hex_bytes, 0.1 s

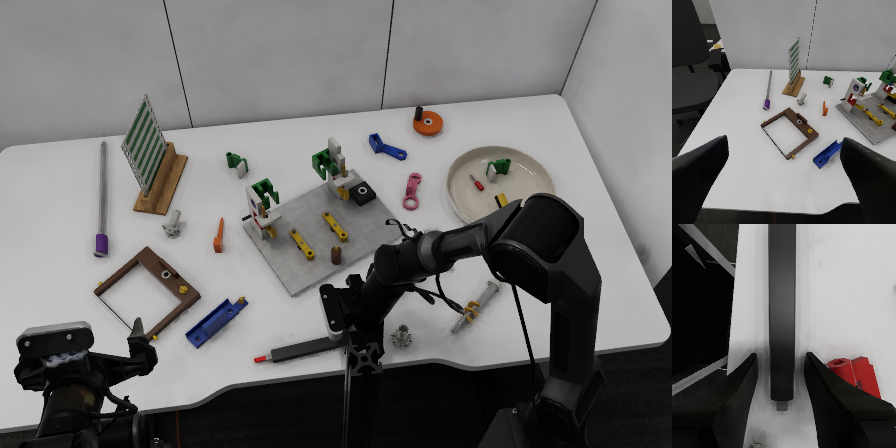R 24 1023 479, -34 94 -9, -24 0 97, 41. L -307 791 372, -14 46 88, 99 -1 16, 100. Camera 1039, 0 82 57, 100 0 0

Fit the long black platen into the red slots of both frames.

8077FF801800800800FFF800800800800800800000
